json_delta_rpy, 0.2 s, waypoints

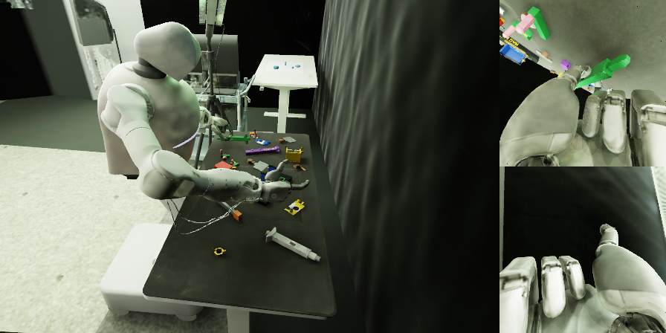R 571 -136 185, 55 83 11, -71 40 58, 95, tips -67 -41 197, -71 -154 195, -28 -80 96, -7 -84 89, 10 -90 78. L 235 405 46, 44 -22 -87, 45 89 0, 15, tips -40 82 191, -40 105 191, -26 77 97, -6 79 93, 13 85 83. Camera 473 -1095 816, -6 84 -53, 100 7 0

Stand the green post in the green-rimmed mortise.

{"right": {"index": {"index_x": -0.1, "index_y": -0.2, "index_z": -0.1}}, "left": {"position": {"x": 32.2, "y": -27.7, "z": 10.0}, "rotation": {"roll": -10.4, "pitch": -4.5, "yaw": 2.2}, "grip": 0.00, "index": {"index_x": 0.0, "index_y": -0.1, "index_z": 0.0}, "little": {"little_x": 0.0, "little_y": 0.1, "little_z": -0.1}}}
